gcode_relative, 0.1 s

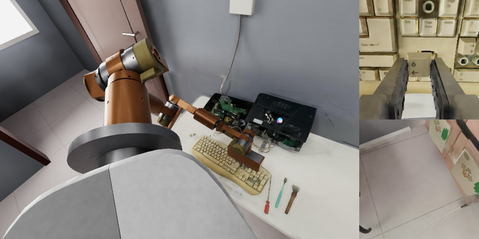R 698 -444 173, 67 -1 -74, 1 -100 2, 84. L 452 339 87, 2 -1 -100, 40 -92 2, 13. Base. Head 65 56. Camera 133 54 952, 15 65 -74, 89 -41 -18

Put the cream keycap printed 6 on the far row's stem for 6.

T2 G91 G1 X8.4 Y-18.1 Z-2.4 A0.0 B0.0 C-0.3 S11.3
